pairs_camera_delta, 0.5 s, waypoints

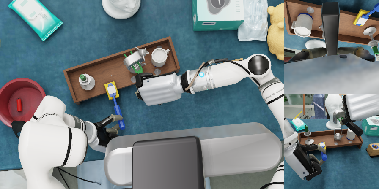R 14 -40 907, -30 -37 88, -85 52 -8, 17, tips -6 79 129, -6 121 135, -13 89 82, -31 89 77, -50 95 73. L -65 80 985, 75 -54 38, 1 59 81, 17, tips -6 73 128, -5 116 135, 6 83 82, 24 84 76, 43 90 74. Camera 1111, 0 -15 -99

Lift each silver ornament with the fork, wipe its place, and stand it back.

R: position x=+0 y=+0 z=+0 rotation rx=-0.5 ry=+0.3 rz=+0.4 grip=-17 thumb thumb_x=+0 thumb_y=-1 thumb_z=+0 index index_x=+0 index_y=+0 index_z=+0 | L: position x=+12 y=+28 z=-30 rotation rx=+0.2 ry=-0.2 rz=-1.1 grip=-17 thumb thumb_x=+0 thumb_y=-1 thumb_z=+0 index index_x=+0 index_y=-1 index_z=+0 ring ring_x=+0 ring_y=+0 ring_z=+0
